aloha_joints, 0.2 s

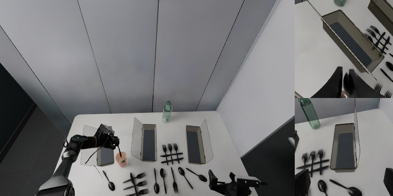R joints -4 1 -30 1 63 8, 110 -312 271, 87 -5 -49, -14 -98 -14, 94. L joints 9 86 -51 -62 57 78, 329 191 219, 39 -66 -64, -63 -70 34, 5. Camera -62 36 976, 68 -4 -73, -5 -100 1
[0.156, 1.498, -0.886, -1.080, 0.995, 1.362, 0.06, -0.072, 0.023, -0.524, 0.017, 1.106, 0.144, 1.00]

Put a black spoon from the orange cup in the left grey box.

[0.155, 1.489, -0.891, -1.079, 0.993, 1.350, 0.00, -0.072, 0.023, -0.524, 0.017, 1.106, 0.144, 1.00]
